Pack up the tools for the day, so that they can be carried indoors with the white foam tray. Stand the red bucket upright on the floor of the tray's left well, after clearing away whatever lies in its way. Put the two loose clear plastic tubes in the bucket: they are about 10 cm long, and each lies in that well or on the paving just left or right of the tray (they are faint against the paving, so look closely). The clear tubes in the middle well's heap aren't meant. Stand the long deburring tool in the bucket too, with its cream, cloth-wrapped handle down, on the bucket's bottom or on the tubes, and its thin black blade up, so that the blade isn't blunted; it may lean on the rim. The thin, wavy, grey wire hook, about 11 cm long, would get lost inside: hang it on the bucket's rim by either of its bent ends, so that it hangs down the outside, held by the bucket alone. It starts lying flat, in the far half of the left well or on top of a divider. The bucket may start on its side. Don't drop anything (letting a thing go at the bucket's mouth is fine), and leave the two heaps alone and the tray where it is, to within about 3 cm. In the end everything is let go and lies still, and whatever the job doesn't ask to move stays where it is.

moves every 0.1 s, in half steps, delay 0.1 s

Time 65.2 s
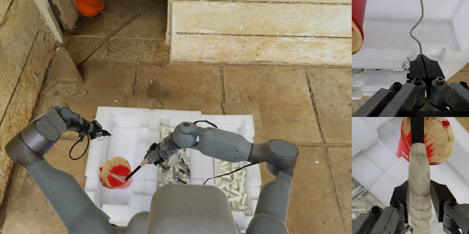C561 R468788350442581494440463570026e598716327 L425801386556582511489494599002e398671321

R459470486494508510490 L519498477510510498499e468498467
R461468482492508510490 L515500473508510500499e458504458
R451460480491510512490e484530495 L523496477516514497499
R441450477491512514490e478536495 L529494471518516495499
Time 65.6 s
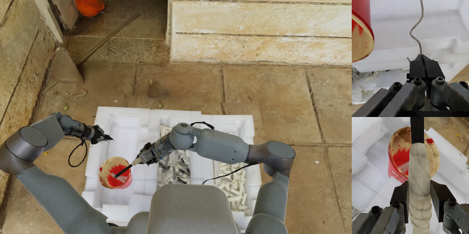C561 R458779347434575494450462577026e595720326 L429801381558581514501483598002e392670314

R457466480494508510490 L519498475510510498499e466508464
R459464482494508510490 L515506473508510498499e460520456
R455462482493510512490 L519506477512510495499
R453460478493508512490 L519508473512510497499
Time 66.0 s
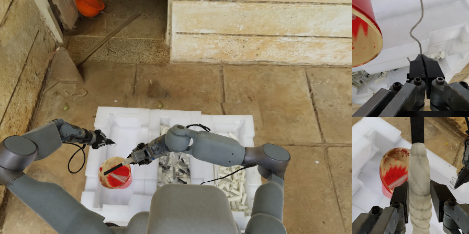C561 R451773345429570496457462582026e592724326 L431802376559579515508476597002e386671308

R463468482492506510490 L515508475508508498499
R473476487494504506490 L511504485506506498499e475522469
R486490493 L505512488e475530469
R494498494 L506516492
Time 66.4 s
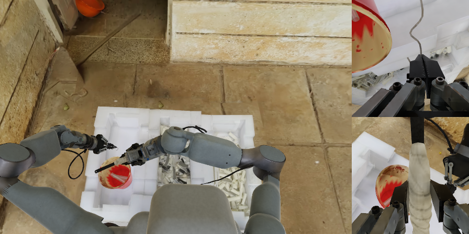C561 R444767342425566497463462585026e589726326 L432804371561578516513470595002e383674303

R498500496e504484506 L506518492
R498500496e504480508 L502516492
L500512494e487522485
L502510496e485524481
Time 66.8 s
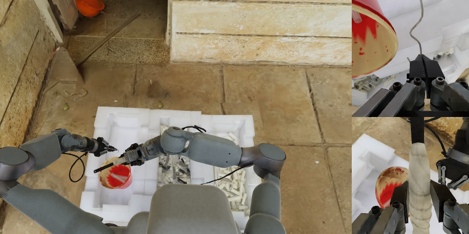C561 R444767342425566497463463585026e589725327 L433807369561578516513470595002e381677301

L502508498
L502510498
Re504480508 L500510496502502500499
Re504480508 L498506498e494512492
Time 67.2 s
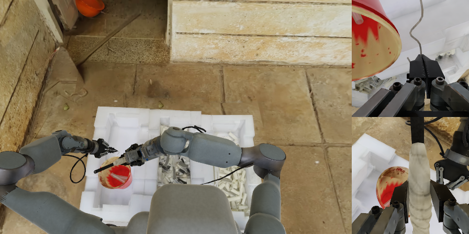C561 R444767342425566496463463585026e589724327 L433809368561577516514470594002e379680299

Le494510492
L498500504
hold
hold
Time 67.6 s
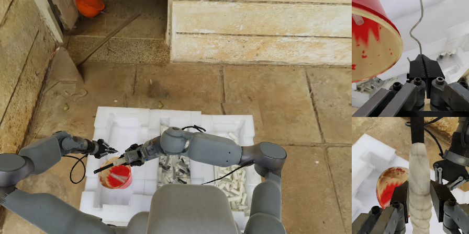C561 R444767342425566496463463585026e590723328 L433809368561577516514469594002e379681298

hold
hold
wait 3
R482506503498506504490 L498506494
R464512506494512508490 L493512486
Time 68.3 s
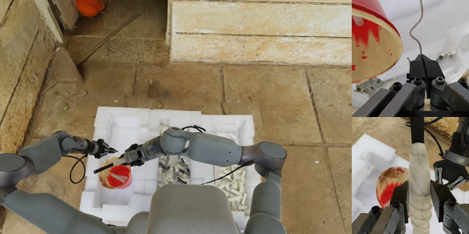C561 R443767342425566497464462585026e589723328 L433809368561577516514469594002e379681298

R446522503489516513490 L493518484
R438524505485520515490 L493520484
R436528495483522517490 L496520490e496518494
R435526485485524517490 L498520496e498520496
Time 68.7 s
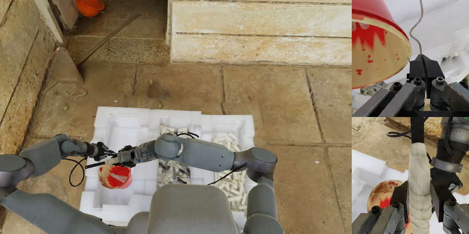C561 R431771343418557503481467592026e582734323 L432813366561577516514469594002e379683298

R441530473485522517490e466562464 L498512500
R442530465485522517490e468558461 L498504502
R465552476488516511490 L500498506500500500514
R481568481490508506490 L502496506500500500509
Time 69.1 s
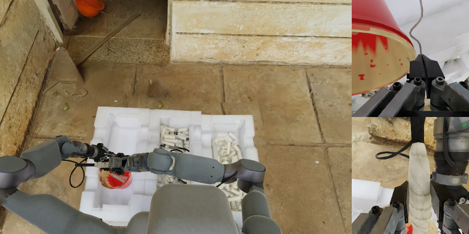C561 R421776339413548510497473596026e577745317 L432815366561578516514470594002e378685298

R502576502496504502490 L502496504500500500506
R510578508
R515578511 Le494508490
R514580509 Le493510488
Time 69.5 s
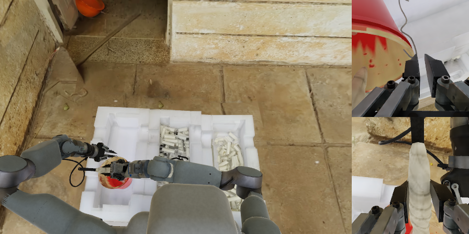C561 R421791339412546511500476597026e576751312 L432814366561578516514470594010e378685297

R514578507 L492484500
R514578507 L482472499
R514572507 L478448505
R512564507 L480432505
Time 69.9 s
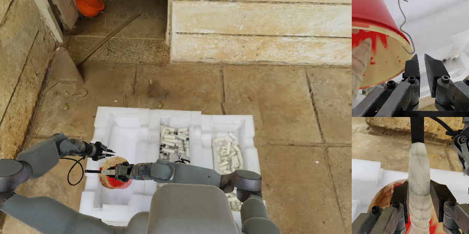C561 R423803340412546511500476597026e576753310 L429811366561578515514470594010e376685294

R508552504 L484430507
R506544502 L486430507e479504441
R506538502 L488426505e479510439
R504534502 L486420511
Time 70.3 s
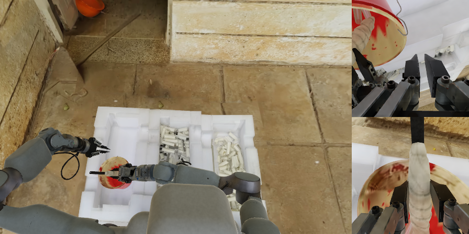C561 R425812341412547511500476597026e576755308 L425798366561578515514471595010e373683284

R504526500 L492442510
R500514498500500498524e496510490 L498472508
R498504498500500500524 L502492500
R498500498498500500521 L500496498
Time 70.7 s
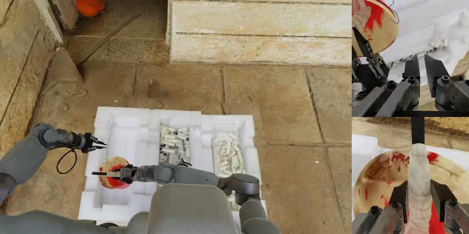C561 R425816342413547512500476597034e575756307 L424789368561578516514470594010e371683278

R500502498500500500507
hold
hold
hold
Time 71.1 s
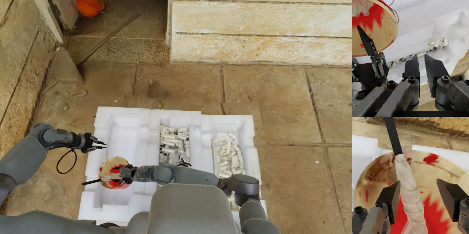C561 R425816342412547512500476597048e575756306 L424789368561578516514470594010e371683278

hold
hold
hold
R524482497
R548462494
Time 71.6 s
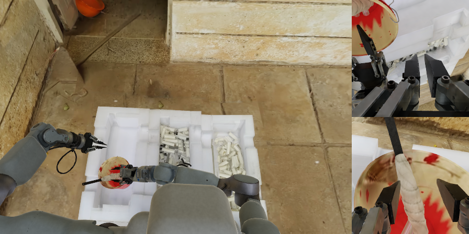C561 R426816341413547512500476597048e576756306 L424788367561578516514470594010e371684278

R538468496
R524454493
R530442489
R540434494
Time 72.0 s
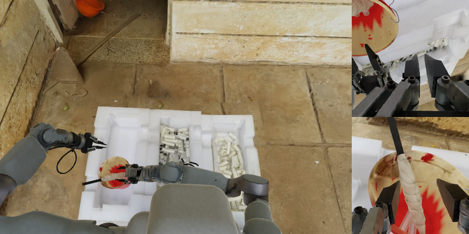C561 R434809341413547512500476597048e584754306 L424789367561578516514470594010e371684278

R526450493
R514456493
R510458494
R510458498e514498495
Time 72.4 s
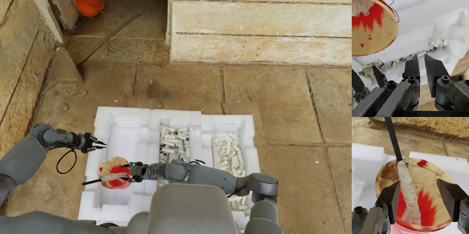C561 R439800340413547512500476597048e591751306 L424789367561578516514470594010e371684278

R508466496e512500493
R506474498
R506480496
R506482498
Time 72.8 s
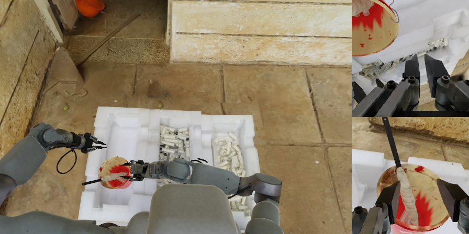C561 R440794340413547512500476597048e593750305 L424789367561578516514470594010e371684278

R504486498
R504486498
R504486498
R504486498
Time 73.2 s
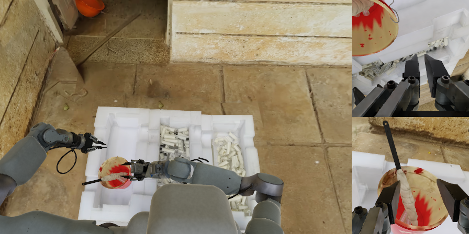C561 R441791340413547512500476597048e595749305 L424789367561578516514470594010e371684278

R502488498
R502494498
hold
hold
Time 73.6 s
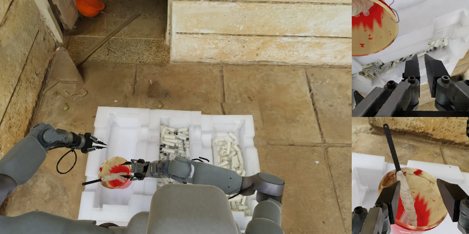C561 R442790339412547512500476597048e595749306 L424789367561578516514470594010e371684278

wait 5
L500500500500500500540
L500500500500500500540
L500500500500500500540
L500500500500500500522
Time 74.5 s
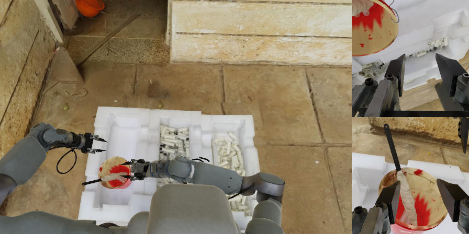C561 R442790339412547512500476597048e595749306 L424789367561578516514470594044e371684278

L500500500500500500510
hold
hold
hold
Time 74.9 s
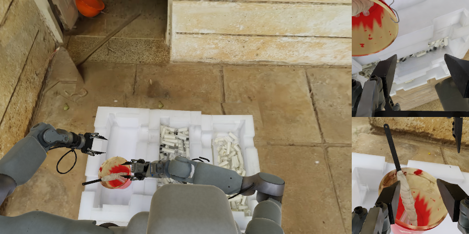C561 R442790339412547512500476597048e595749306 L424789367561578516514470594059e371684278

hold
hold
hold
hold
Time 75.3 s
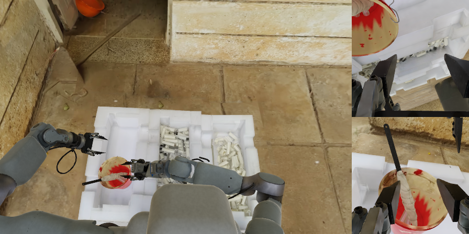C561 R442790339412547512500476597048e595749306 L424789367561578516514470594059e371684278

hold
hold
hold
hold
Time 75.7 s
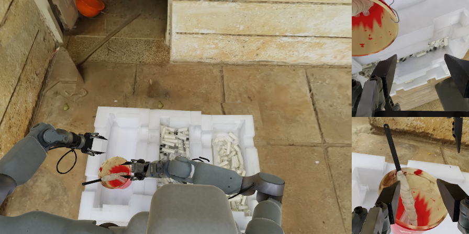C561 R442790339412547512500476597048e595749306 L424789367561578516514470594059e371684278

hold
hold
hold
hold
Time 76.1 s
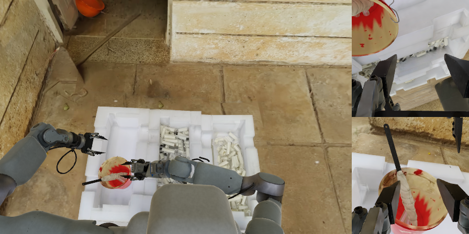C561 R442790339412547512500476597048e595749306 L424789367561578516514470594059e371684278

done
